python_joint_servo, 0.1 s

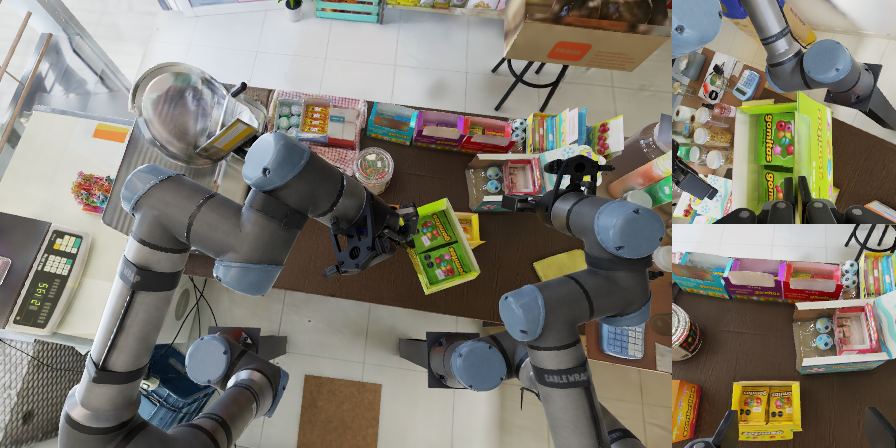R joints -73 -53 -113 -78 82 16, 366 -403 415, 48 0 -88, -2 -100 -1, 87. L joints -115 -77 -78 -103 50 134, 225 -110 565, -13 -64 -75, -31 75 -58, 7. Camera 74 0 1195, 28 2 -96, 2 -100 -2
right.servo_j([-1.275, -0.917, -1.964, -1.357, 1.438, 0.278])
right.gripper.move(0.087)
left.servo_j([-2.013, -1.337, -1.369, -1.798, 0.877, 2.339])
left.gripper.move(0.007)

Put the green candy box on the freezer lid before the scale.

left.servo_j([-2.006, -1.308, -1.360, -1.854, 0.852, 2.381])
left.gripper.move(0.006)
